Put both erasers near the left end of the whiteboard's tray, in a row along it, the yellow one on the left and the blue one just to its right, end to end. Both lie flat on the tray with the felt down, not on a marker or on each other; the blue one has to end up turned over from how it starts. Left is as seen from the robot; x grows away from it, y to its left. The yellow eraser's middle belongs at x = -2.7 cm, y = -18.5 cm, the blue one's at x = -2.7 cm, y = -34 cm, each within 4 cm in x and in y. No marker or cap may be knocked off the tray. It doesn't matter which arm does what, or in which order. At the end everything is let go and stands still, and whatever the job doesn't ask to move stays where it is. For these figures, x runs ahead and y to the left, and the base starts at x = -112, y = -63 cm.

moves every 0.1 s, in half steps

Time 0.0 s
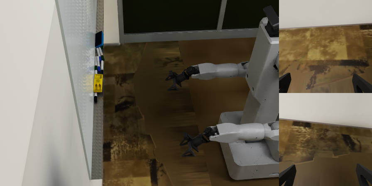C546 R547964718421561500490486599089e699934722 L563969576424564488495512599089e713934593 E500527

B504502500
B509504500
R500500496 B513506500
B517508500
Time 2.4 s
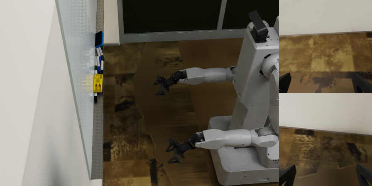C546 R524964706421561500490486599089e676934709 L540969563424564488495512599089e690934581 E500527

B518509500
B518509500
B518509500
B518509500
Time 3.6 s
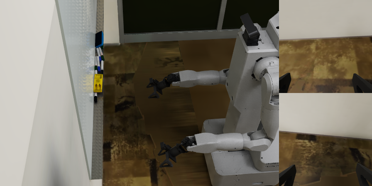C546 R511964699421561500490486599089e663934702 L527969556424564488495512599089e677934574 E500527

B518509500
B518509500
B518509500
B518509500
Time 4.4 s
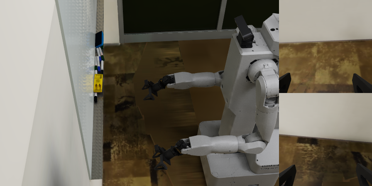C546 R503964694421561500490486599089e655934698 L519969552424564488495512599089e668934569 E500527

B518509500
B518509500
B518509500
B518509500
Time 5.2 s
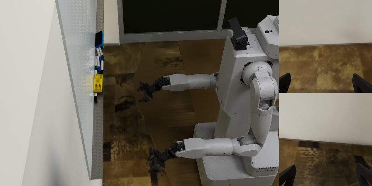C546 R494964689421561500490486599089e646934693 L510969547424564488495512599089e660934565 E500527

B518509500
B518509500
B518509500
B518509500
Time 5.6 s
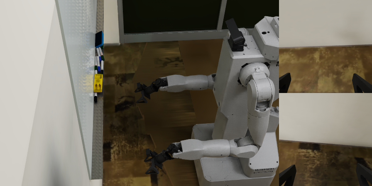C546 R490964687421561500490486599089e642934691 L506969545424564488495512599089e655934562 E500527

B518509500
B518509500
B518509500
B518509500
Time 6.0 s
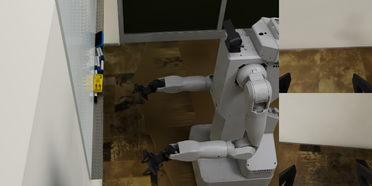C546 R485964685421561500490486599089e637934688 L502969542424564488495512599089e651934560 E500527

B518509500
B518509500
B518509500
B518509500
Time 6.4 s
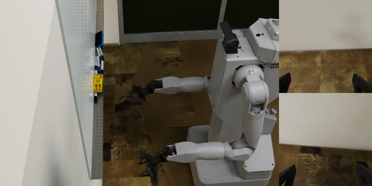C546 R481964682421561500490486599089e633934686 L497969540424564488495512599089e647934558 E500527

B518509500
B518509500
B518509500
B518510500
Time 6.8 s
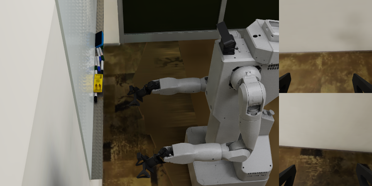C546 R477964680421561500490486599089e629934684 L493969538424564488495512599089e642934555 E500527

B518510500
B518510500
B518509500
B518509500
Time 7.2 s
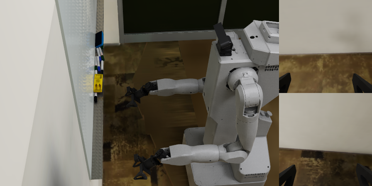C546 R473964678421561500490486599089e625934681 L489969535424564488495512599089e638934553 E500527

B513507500
B508505500
B504503500
hold
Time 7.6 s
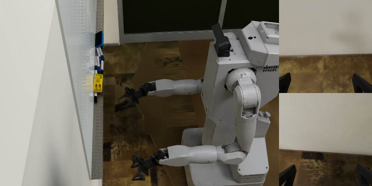C546 R470964676421561500490486599089e622934680 L486969534424564488495512599089e636934551 E500527

hold
hold
R503480510496502500460 L497478508498506498476
R504460520492504499460 L497456516494514498476
R505424537488508501469 L490418529488526497486
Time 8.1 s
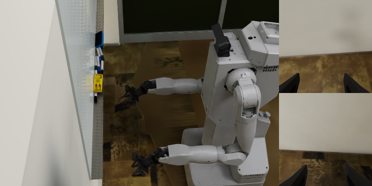C546 R471960679421562500492490599049e622934680 L487965538425566493502513599063e635933547 E500527

R506404547484510503490 L485394533484532495500
R506392551482512502500 L481380535482534495500
R504394549480512502500 L477378532482534497500
R502396546480512502500 L477384538482534498500
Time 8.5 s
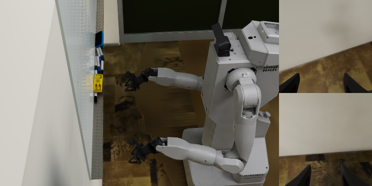C546 R472941690421561499501502600044e621933681 L484944547427569504527522594063e629930533 E500527

R500388548478512502500e483478631 L478384542480534496500e435524631
R497384554478514502500e480474691 L478382544480534494500e422544662
R500378568476514500500e477466729 L480378571483538491500e405548655
R502360595472518498500e468452718 L483364603481548486500e383522605
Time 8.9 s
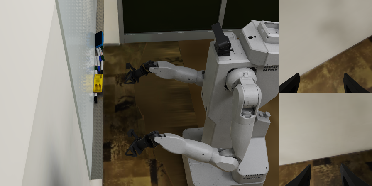C546 R471930696419559497507515599044e618930692 L481934553430570510542530586063e621930537 E500527

R503372581478514498500e474442690 L485372577483536489500e398506586
R501358580474514498500e465442656 L476350572479538492500e380486538
R498354590470518497500e455444629 L471352578476540494500e369470501
R493350600466522499500e447450600 L466358587476542496500e363458478
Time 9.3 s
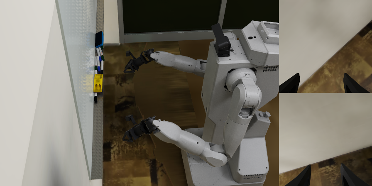C546 R472913707420560496516529594044e614924711 L478915565436575518561534572063e606929543 E500527

R485352601464524501500e438460571 L464366595476544498500e362450476
R481360601462524503500e430468544 L460374589474542498500e361442482
R476378594459524505500e427472530 L458380591474540498500e360434494
R470400588463524505500 L457386599474540498500e359428504
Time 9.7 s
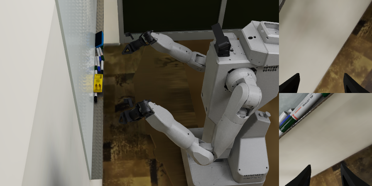C546 R469890725418558494530551581044e603918720 L474898580443579523576540552063e586921541 E500527

R472436564472518502500 L460398595476536498500e372430513
R474458542476514502500e478466548 L460410587478532500500e386432520
R477468534478512502500e505448583 L463418581482528500500e399436526
R489482533488510499500e520446590 L475444556488518501500e434456522
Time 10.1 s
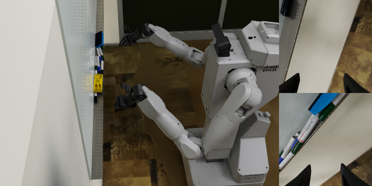C546 R464882732417556492536564568044e597913726 L468884594448582523584544532063e569910543 E500527

R488478545488512499500e510454571 L476456548490514501500
R484478541484512499500 L478468550488514499500
R479482538480514500500 L475466560486516497500
R484488525488508501500 L481464535492510499500
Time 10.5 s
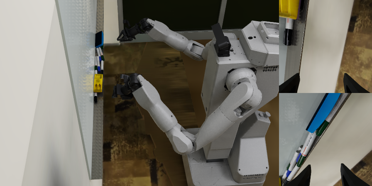C546 R461878740416554493542571557044e598906735 L465879607452585523588545518063e558901544 E500527

R484490523488508501500e504464543 L472460524492506501500
R480488524482512500500e506458549 L469466538490506501500
R477486536480514500500 L473474562486512497500
R485492529490510499500 L482474545492508499500
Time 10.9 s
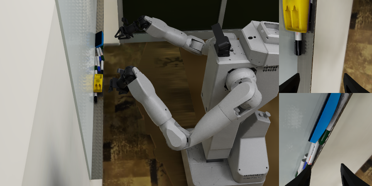C546 R458875744416553493545577546044e597900741 L460874613454587518589545510063e549890544 E500527

R483496517486510501500e494482518 L476466544492506501500
R479500514482512500500e492482517 L470472550490504499500
R474502524480512498500 L468480566486508497500
R484498523488510499500 L482476551492506499500
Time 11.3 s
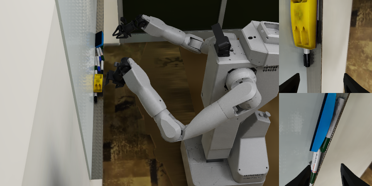C546 R454875748415553493548581533044e595898742 L455870623455588513589544504063e542880549 E500527

R479496510486508503500 L478480550492502499500
R477504506482510502500e483502492 L469488554490500497500
R473508510480512500500e479504488 L463498553486498497500
R479508508486510501500 L477492552490500497500
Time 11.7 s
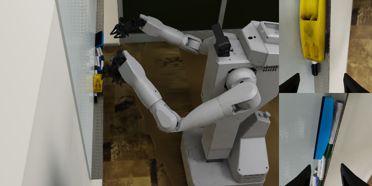C546 R450876749415552493549584521044e591898741 L449869631458590507591542502063e537871557 E500527

R482502504488508501500 L482500543492498497500e481460531
R484508499488506501500 L478504524494492499500e484466521
R484508503488506501500 L475508512496490500500
R486510499490506501500 L479508508496490500500
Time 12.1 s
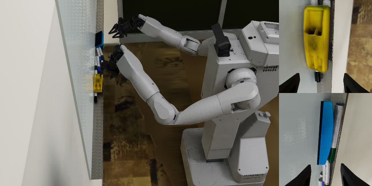C546 R447876750414550494549586512044e588899738 L446869637458591502591541503063e534865563 E500527

R488508499492504499500 L487512511496492498500
R490506497494504499500 L489508511498494500500
R490504499494504501500 L491506515498496500500e493480509
R492504499494504501500e486514481 L491506511e491478507
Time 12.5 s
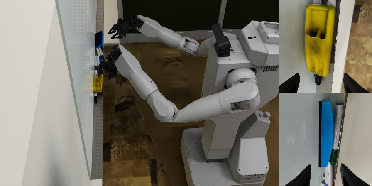C546 R445877750414550494549587507044e586900736 L443872638459591499591541506063e533863566 E500527

R492508499492504499500e484514479 L487504507496496498500
R492508497 L490498503
R496504500 L496500504
hold
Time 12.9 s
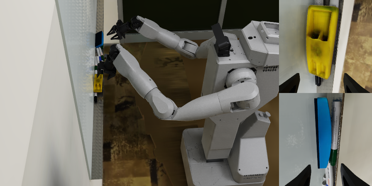C546 R444878749414550493550587504044e584901734 L442872639461592497592539507063e533861567 E500527

hold
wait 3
R485506513 L493520509500498496500
R470512522 L488538519501498492500
R460516525 L490550521503500488500
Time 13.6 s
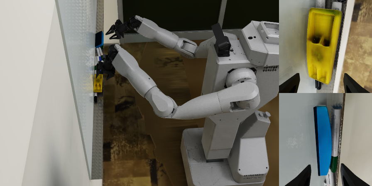C546 R441880752414550494550586503044e582900733 L440875641462593496592538508063e533860570 E500527

R458518517 L496552520503502486500
R467514509e466502477 L497542510503500488500e499498510
R475512506e470506475 L498530504501500492500e496492500
R484506497 L500518498
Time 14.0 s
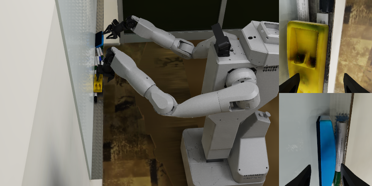C546 R435882755414550495550587503044e577899731 L441883644470595498595530508063e533860574 E500527

R493506491 L496510496
R498504496 L498514496
R498504498 L498516496
R498504498 L500516496
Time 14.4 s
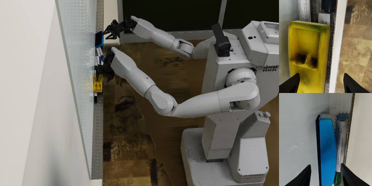C546 R435882755414550494550587503044e576899730 L440883644468595498595532507063e533860574 E500527

R498504498 L500512496e495496486
R500504496e495510488 L504510496e496494482
R500504498e495510488 L509510493
R498506496 L508508495
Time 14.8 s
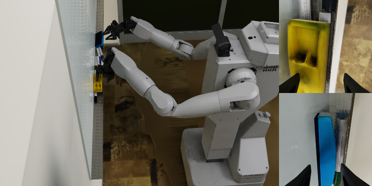C546 R434883754414550494550587503044e576900729 L440883644468595498594532508064e533859572 E500527

L508508497
L506504499
L506498499
L502488496e491480485
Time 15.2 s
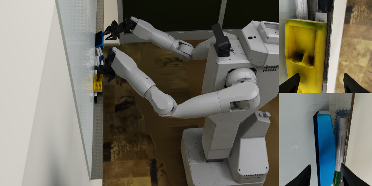C546 R434883754414550493550587503044e575900728 L441884644468595498595532508064e533859571 E500527

L500482496e489474485
L490476495
L482480494
L488492495
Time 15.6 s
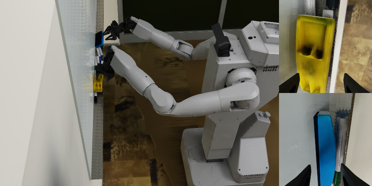C546 R434883754414550494550587503044e575900728 L440880642468595497594532509064e531855570 E500527

L488500499
L488506503
L488506505e497486508
L490508503e496486504
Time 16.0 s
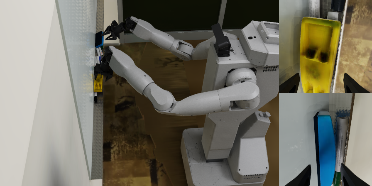C546 R434883754414550494550587503044e575900728 L438881643469595498595531508064e531854572 E500527

L486506499
L486508497
L496508500
L502506502
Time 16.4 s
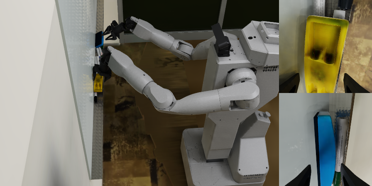C546 R434883754414550494550587503044e575900728 L436881643469595497595531509064e531852573 E500527

L500504502
hold
hold
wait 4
R496504496 L500512500
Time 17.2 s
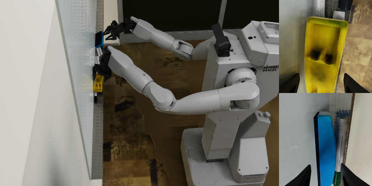C546 R434883754414550494550587503044e575900728 L436881643468595497594532508064e531852573 E500527

R493508493 L498520500500502498500
R488510495 L498524500
R488512495 L500524500
R488510495 L500518500
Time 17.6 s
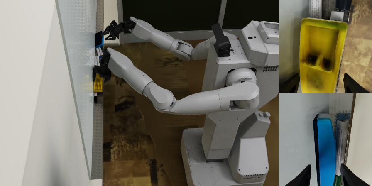C546 R433884754414550494550586503044e574900728 L436884643470595498595531508064e531854574 E500527

R490510495 L500516500
R488508495 L502516498
R490506495 L502514498e499500490
R492506495 L502514498e497498490
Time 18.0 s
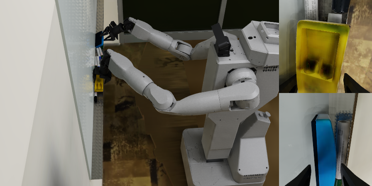C546 R431885754414550494550586503044e573899727 L436888644470595499595530507064e532855573 E500527

R492506495 L502508500
R494506496502498502474e493506489 L498500496500500500482
R496504496502498502474e495508490 L498498496500498500482
R497506492498500500485 L498500496500498500489
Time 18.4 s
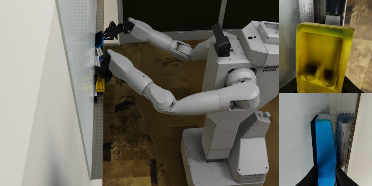C546 R431885754414550494550587504026e572900726 L437888644470595498595530507053e531855573 E500527

R499504494498500500492 L498500496500500502493
R498502496500500502492 L498500498500500502493
R498504496500500500492 L498500496500498500493
R498504498
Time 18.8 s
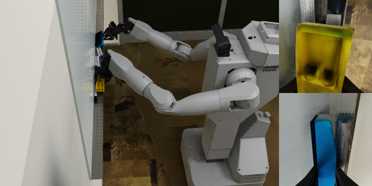C546 R431885754414550494550587504026e572900726 L436888644470595498595530507053e531854573 E500527

R498502498
R498502498
R500502496
R500502498
R500504498
R500504500
R500504500
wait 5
R506492499 L500490500
R514480497500498502490 L502478498500500502490
R527458488502496504490 L503458484500500504490
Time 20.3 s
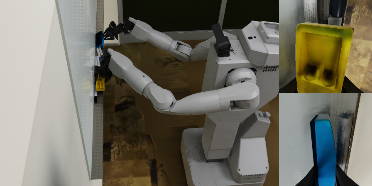C546 R432883752414550494550586505026e573900726 L437885644470595499595530507053e531853571 E500527

R538444479504496504490 L506444470499502506504
R536448475511494509490 L503454442497500508500
R530458472517490513490 L500472422497498508490
R526476478517490511490 L503486420
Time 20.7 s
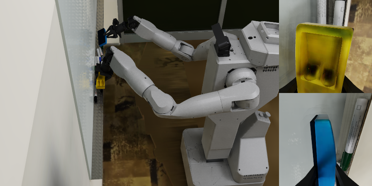C546 R438875746411546492544589514026e578902728 L438875636465594499594535507053e530851560 E500527

R524484476519488510490 L505500418498498502504e503500416
R522478472521488514490e540502527 L505502418e505500416
R523478470519488514490e540500529 L506502424
R525482468519488512490 L502498422500500504490
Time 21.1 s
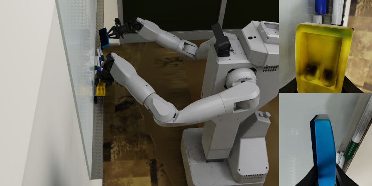C546 R442871740408539490535589528026e584903732 L440875621465594498593535507053e531851546 E500527

R523486462521488512490 L505500420
R522486458519488512490 L506504424500500502504
R519488459519488512490 L504512422
R519488463519488514490 L507510420
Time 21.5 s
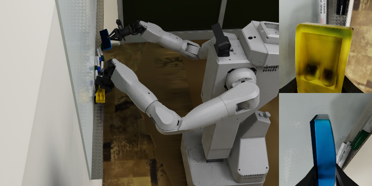C546 R445868732406533487525587543026e590904733 L440874607463593497592537507053e533852534 E500527

R517488467519488514490 L506508426500500502500e520498431
R517492467519488512490e528494524 L506508424e522496432
R515492467521488512490e528492524 L505504418
R514492471519490512490 L504504422
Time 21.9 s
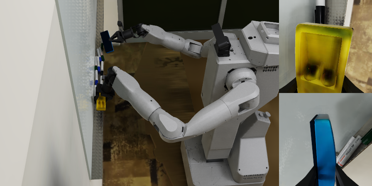C546 R448867724405527483513582556026e595904736 L442875593462593498592538507053e537852522 E500527

R512492471519490514490 L504506422500500502500
R513494467521488514490 L506510422
R513494467519488512490 L508514426
R513494465519488512490 L506514424498500502500
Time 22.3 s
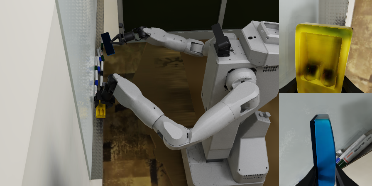C546 R449866717404521479502575566026e598903738 L443875579461592497592539507053e542853512 E500527

R513492463521490514490 L506510422
R513492465519490514490 L508510428
R513494463519490514490 L504510424e530496448
R513494463519490514490 L506510422e532496448
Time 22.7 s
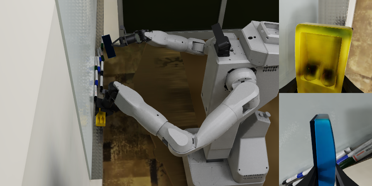C546 R451865709405515474490565576026e601902740 L444876566461592498592539507053e548854503 E500527

R513494463519490514490 L506508424
R511494461519490514490 L504508422500498504500
R511494461521490516490e506498504 L506510422
R511492461519490514490e504500504 L510516429
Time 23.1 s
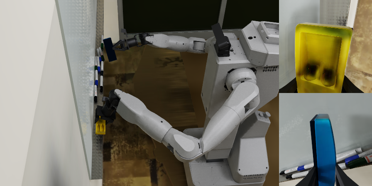C546 R453865701405511469479552583026e602900742 L445876552458591497591542507053e554854494 E500527

R511494459517492513490 L508518424
R509494459519492516490 L506516426498500502500
R509494459517492513490 L506514432
R506494478511496509490 L504510452
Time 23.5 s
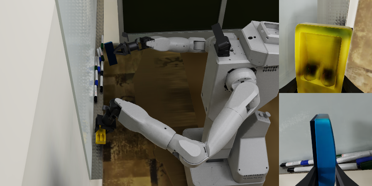C546 R455866692407507465470540587026e603900743 L446878538458591496590542507053e560854488 E500527

R505492486507498507490 L505512464
R503490490505498506490 L503514466
R503492490505496506490 L502514470502502502500
R503494490506498504490 L504514474
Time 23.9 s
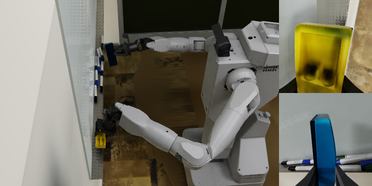C546 R456865690407505463467536587026e603899744 L446879533457590497590543507053e562855486 E500527

R502492496 L504514472
R502490496504500504490 L504512480
R500488496504498504490 L501508484
R500492496 L501508486
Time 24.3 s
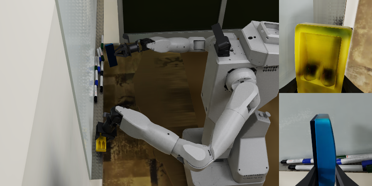C546 R456865688407505463467534588026e603899744 L446880530457590497590543506053e564855484 E500527

R500490496504498504490 L501508482
R502492498 L501508484
R502492500 L501506490
R500492502 L502508496
